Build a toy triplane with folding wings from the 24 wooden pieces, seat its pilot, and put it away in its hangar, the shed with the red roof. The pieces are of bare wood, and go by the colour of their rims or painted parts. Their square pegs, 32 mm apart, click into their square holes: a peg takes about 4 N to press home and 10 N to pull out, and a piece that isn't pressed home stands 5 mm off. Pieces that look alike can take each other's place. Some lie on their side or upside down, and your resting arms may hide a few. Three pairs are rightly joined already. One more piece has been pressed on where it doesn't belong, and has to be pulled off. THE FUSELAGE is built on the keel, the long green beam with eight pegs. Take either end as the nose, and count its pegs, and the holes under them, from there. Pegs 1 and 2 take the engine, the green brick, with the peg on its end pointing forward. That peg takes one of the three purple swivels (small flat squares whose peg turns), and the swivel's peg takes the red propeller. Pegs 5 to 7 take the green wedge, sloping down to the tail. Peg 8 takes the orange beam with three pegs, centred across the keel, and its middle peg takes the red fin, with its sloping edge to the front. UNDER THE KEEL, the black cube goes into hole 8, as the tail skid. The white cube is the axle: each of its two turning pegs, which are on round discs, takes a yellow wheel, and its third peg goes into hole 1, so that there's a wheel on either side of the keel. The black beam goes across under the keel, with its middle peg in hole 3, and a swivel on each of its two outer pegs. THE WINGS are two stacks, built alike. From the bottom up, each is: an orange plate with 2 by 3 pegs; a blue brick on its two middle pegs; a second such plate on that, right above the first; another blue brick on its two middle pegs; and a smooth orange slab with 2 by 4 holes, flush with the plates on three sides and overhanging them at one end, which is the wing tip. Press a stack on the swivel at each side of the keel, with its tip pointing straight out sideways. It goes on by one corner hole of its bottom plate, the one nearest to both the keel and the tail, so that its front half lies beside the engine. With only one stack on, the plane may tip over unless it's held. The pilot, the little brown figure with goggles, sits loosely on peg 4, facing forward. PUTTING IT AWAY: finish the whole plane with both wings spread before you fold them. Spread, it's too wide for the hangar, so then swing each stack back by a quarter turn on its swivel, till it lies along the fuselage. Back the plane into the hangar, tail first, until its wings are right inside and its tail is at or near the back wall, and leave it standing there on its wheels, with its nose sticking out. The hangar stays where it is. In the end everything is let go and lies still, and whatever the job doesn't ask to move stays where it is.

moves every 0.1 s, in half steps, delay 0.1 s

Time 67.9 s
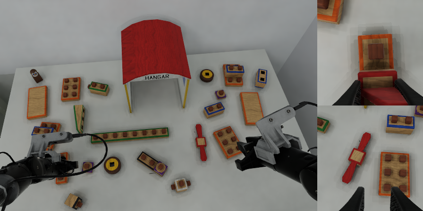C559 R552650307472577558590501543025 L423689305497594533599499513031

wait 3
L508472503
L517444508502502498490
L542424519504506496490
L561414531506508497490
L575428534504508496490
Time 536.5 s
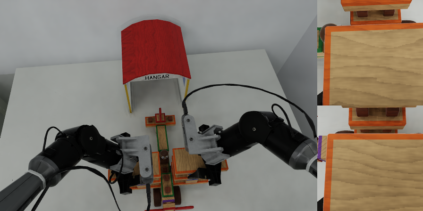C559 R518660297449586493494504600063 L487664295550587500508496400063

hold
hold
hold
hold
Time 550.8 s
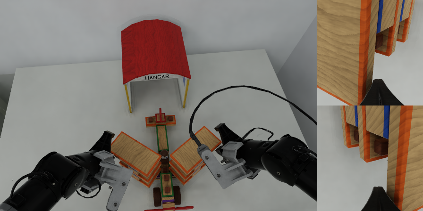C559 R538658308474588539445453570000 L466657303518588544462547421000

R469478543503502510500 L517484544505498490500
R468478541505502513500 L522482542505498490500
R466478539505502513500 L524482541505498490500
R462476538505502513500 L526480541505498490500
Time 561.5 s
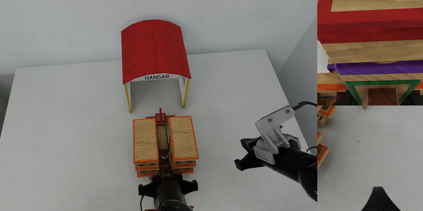C559 R552650307472576558590500543000 L502676296497579561400501493031

hold
L498498516
L497494530
L496494542
L495494550500498498490
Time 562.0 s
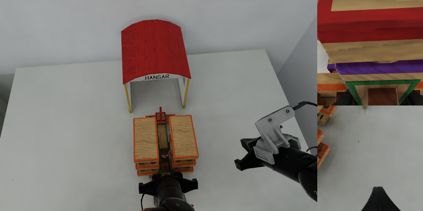C559 R552650307472576558590500543000 L502676298496579561400500493031

L497494552
L499492552
L499492552
L499492552
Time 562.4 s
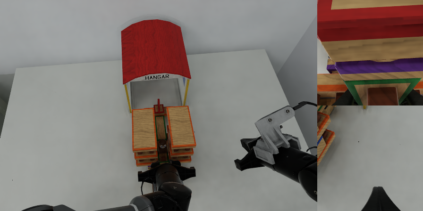C559 R552650307472576558590500543000 L501676305495580560400500492031

L501490550
L501490550502500496490
L503490549
L504488543503500494490
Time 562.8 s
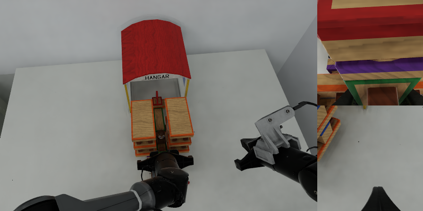C559 R552650308472576558590500543000 L500676312494580560400499491031

L504490537503502494490
L505490525503502494490
L508488523503502494490
L508488523503502494490
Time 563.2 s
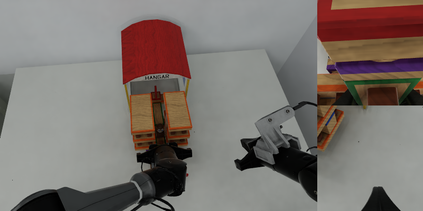C559 R552650308472576558590500543000 L500676317493580560401499490031

L507488525503502494490
L507488525503502494490
L507488525503502492490
L508488519503502492490
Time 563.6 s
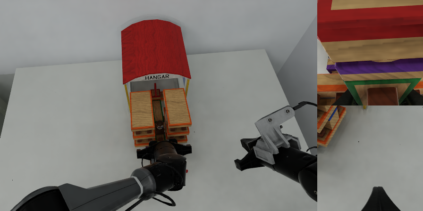C559 R552650308472576558590500543000 L499676320493580560401499490031

L508488515503502492490
L509488511503502494490
L509488511503502494490
L509488509503502492490
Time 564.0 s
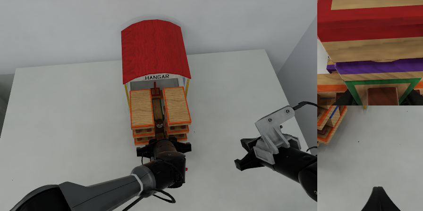C559 R552650308472576558590500543000 L499676321493580560401499490031

L509488507503502492490
L509488507503502494490
L507490507503502494490
L506490505
L506490505
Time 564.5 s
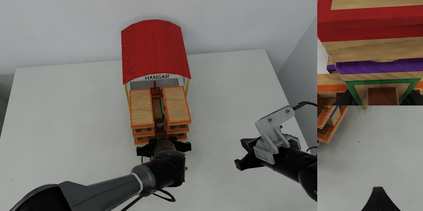C559 R552650308472576558590500543000 L499676321493580560401499490031

L504492502
L504492500
L504492500
L502492500
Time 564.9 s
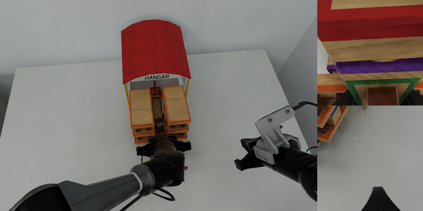C559 R552650308472576558590500543000 L499676322494580560401500489031

L502494502
L502494502
L502494500
L502494500
L502494518
L502496536500502502490
L503494553
L502492559
L498492558
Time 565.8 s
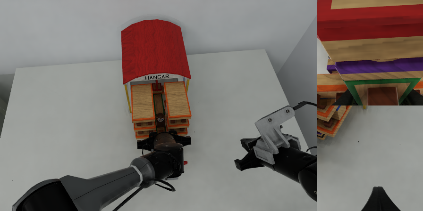C559 R552650308472576558590500543000 L500676327495580560400500492031

L496492558502498498490
L498492556
L498490558
L500488558
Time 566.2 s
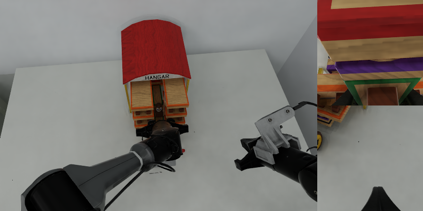C559 R552650308472576558590500543000 L498676336494580560400499491031

L500486558
L500486558
L500484558502500496490
L498482558
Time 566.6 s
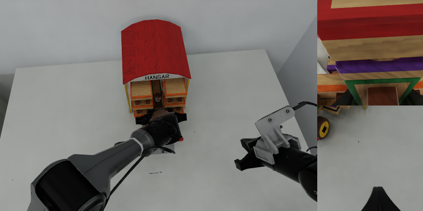C559 R552650308472576558590500543000 L498676345494580560400499491031

L498482554
L502482540
L502482534
L503480530505498494490
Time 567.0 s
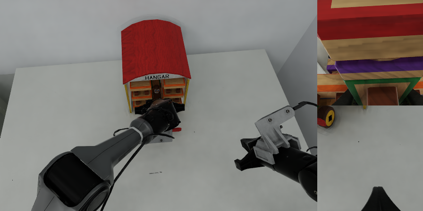C559 R552650308472576558590500543000 L497676352494580560400499492031

L503480530505500494490
L505480529505500494490
L505480525505500494490
L506480523505500494490
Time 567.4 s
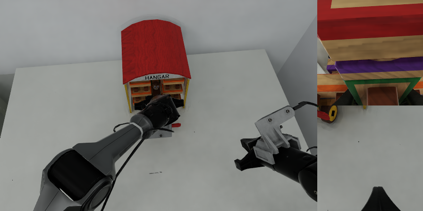C559 R552650308472576558590500543000 L497676356494580560400499491031

L506480523505500494490
L505478525
L506478519
L509478513
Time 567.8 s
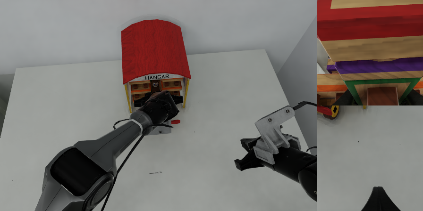C559 R552650308472576558590500543000 L496676359494580560400500490031

L509478509
L509478509
L507480507
L509478507505502494490
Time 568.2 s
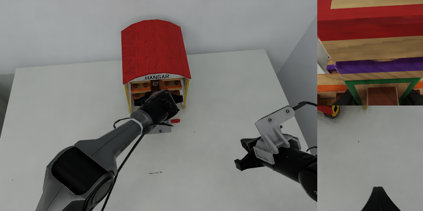C559 R552650308472576558590500543000 L496676359494580560400499490031

L507480507
L507482507
L507482507
L508484505
L508486505
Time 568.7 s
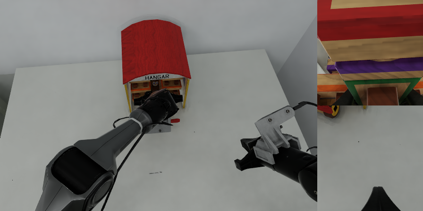C559 R552650308472576558590500543000 L496676359494580560400500491031

L506490503502500498490
L504494502
L500500500
L498506498498500500490
L498504498
L498504498
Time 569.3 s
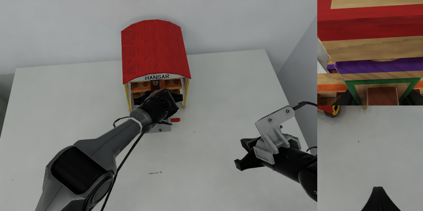C559 R552650308472576558590500543000 L496676360495580560400500491031

hold
hold
hold
L500502500500500500514
L500502500500500500514
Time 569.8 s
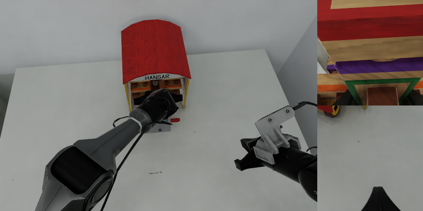C559 R552650308472576558590500543000 L496676360495580560400500491032

L500502498500500500512
L493522491496498504500
L493530489493498505500
L493528489493498505500
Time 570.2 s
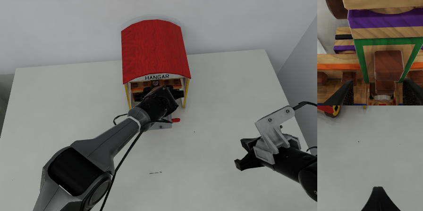C559 R552650308472576558590500543000 L497672361497578562400503492044

L495526491493498505500
L495524491493498505500
L495522491496498504500
L499488474
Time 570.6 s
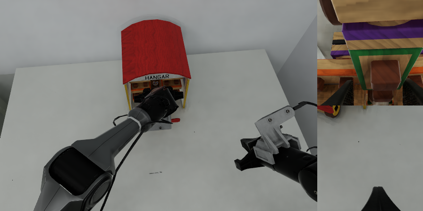C559 R552650308472576558590500543000 L497673361496579562400502491044

L503454456
L505418436
L508396426500500498500
L506426446
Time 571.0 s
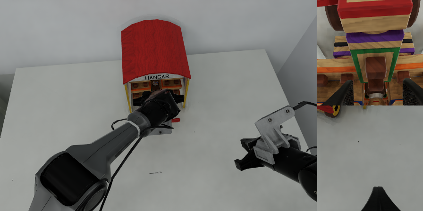C559 R552650308472576558590500543000 L496667354494579561400500491044

L503466470
L499494488
L499504492
L501502494
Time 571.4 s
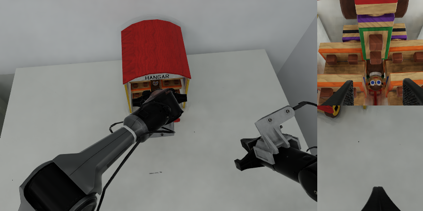C559 R552650308472576558590500543000 L497660350495579561401501490044

L500500496
hold
hold
hold
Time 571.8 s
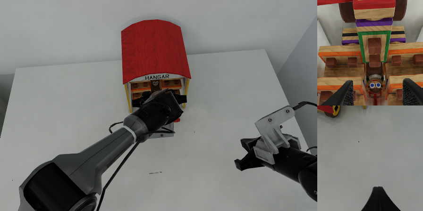C559 R552650308472576558590500543000 L497660349495580560400500491044

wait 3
R500500500500500500540
R500500500500500500540
R500500500500500500539
R500500500500500500519
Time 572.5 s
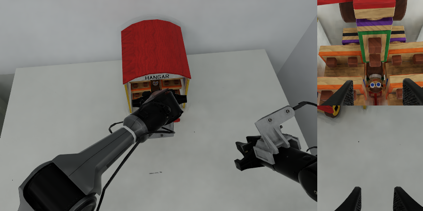C559 R552650308472576558590500543037 L497660349495580560400501491044

R500500500500500500506
hold
hold
hold
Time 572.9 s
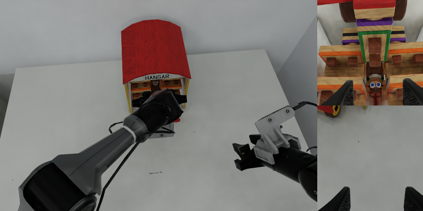C559 R552650308472576558590500543049 L497660349495580560400501491044

hold
hold
hold
hold
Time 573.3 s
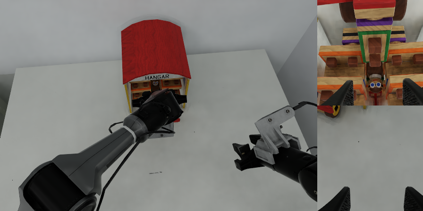C559 R552650308472576558590500543049 L497660349495580560400501491044

hold
hold
hold
hold
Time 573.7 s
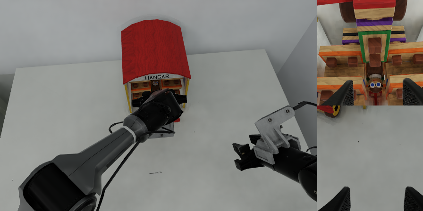C559 R552650308472576558590500543049 L497660349495580560400501491044

hold
hold
hold
hold
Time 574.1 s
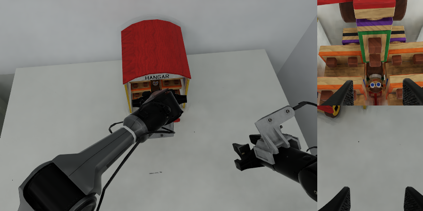C559 R552650308472576558590500543049 L497660349495580560400501491044

done
